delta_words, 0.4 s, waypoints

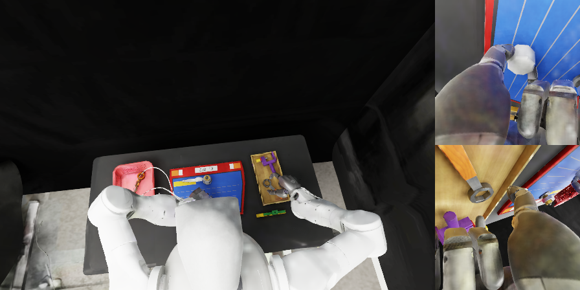R 262 1245 362, -49 86 15, -26 2 -97, 56, tips -56 -61 199, -53 -129 199, -26 -77 96, -8 -80 90, 10 -87 79. L -75 1258 263, -1 100 -1, 41 1 91, 34, tips -48 75 194, -48 118 195, -25 79 99, -6 81 93, 14 87 83. Camera 1295, -1 90 43, 100 1 0

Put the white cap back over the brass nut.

R right 16 up 11 near 108 tipnear 1 ccw 20 tipright 1 close 17t504492499i504508499 L right 1 up 52 away 52 tipaway 0 close 34
